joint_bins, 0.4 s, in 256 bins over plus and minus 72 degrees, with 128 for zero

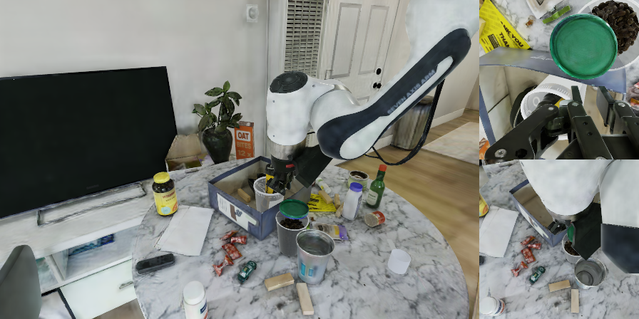R joints -13 24 30 -116 -50 134 49, 606 102 209, 19 -32 -93, 1 94 -33, 23. Camera 267 607 601, 65 -62 -45, -70 -71 -2

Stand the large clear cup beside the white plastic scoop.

134 145 122 151 127 123 122 65
